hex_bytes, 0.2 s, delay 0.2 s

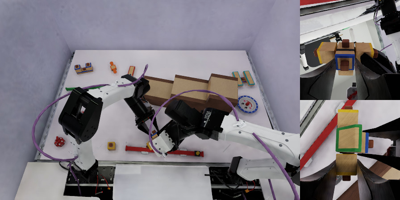R 50 696 242, -58 81 -3, -57 -38 73, 31. L 5 703 256, 55 60 -58, 83 -37 41, 31. Camera 836, -2 86 51, 100 2 0

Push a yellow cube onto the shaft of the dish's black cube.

80080080080080080070B7FB7FB804800800800FFF
